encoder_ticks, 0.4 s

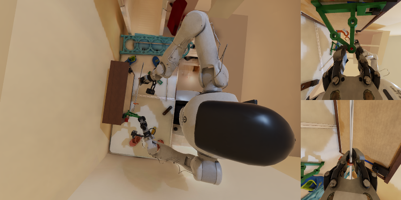R joints 45 -37 -77 -126 -59 19 23, 428 -222 236, 69 30 -66, 69 1 72, 7. L joints 92 -72 -79 -99 -18 -2 -49, 386 59 244, 49 -87 -3, 8 1 100, 25. Camera 323 -55 1189, 1 -4 -100, -99 -12 0
2565,1631,1175,611,1372,2260,2312,7,3091,1225,1148,921,1841,2020,1493,25

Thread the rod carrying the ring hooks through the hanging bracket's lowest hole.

2555,1631,1166,595,1356,2278,2323,0,3091,1225,1148,922,1841,2020,1493,12
